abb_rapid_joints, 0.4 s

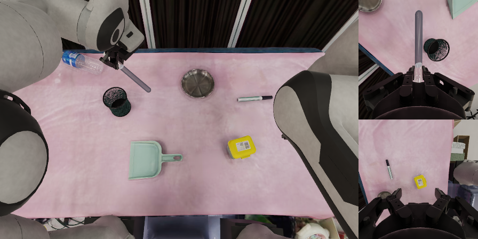R joints 0 -40 -1 -153 1 113 45, 336 -248 305, 0 2 -100, -100 0 0, 85. L joints 12 12 -16 -119 18 128 62, 570 252 187, -1 19 -98, -85 51 11, 19. Camera 112 4 850, 36 3 -93, 5 -100 -1
T_ROB_R: MoveAbsJ [0.5,-39.6,-0.9,-152.9,0.7,113.2,44.8], vmax, fine, tool0;
T_ROB_R: g_MoveTo 85.0;
T_ROB_L: MoveAbsJ [12.1,12.2,-15.9,-119.3,17.9,128.3,61.6], vmax, fine, tool0;
T_ROB_L: g_MoveTo 18.5;

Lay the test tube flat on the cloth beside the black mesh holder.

T_ROB_L: MoveAbsJ [15.8,35.8,-20.2,-104.0,3.9,131.2,77.6], vmax, fine, tool0;
T_ROB_L: g_MoveTo 0.0;
